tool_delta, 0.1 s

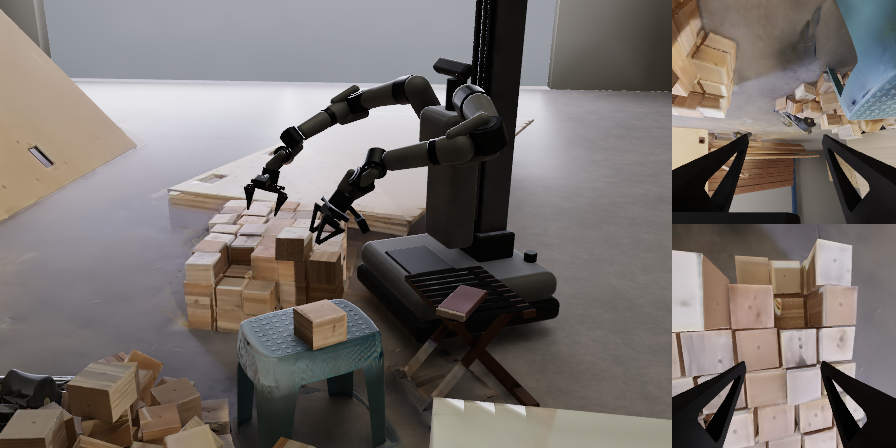R -239 714 2089, -24 93 -29, -96 -17 22, 89. L -52 645 1686, -59 80 -14, 20 -2 -98, 89. Camera 1050, 0 34 94, 100 0 0

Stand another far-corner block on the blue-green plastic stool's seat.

R498501502499500502501 L499429505504498513501
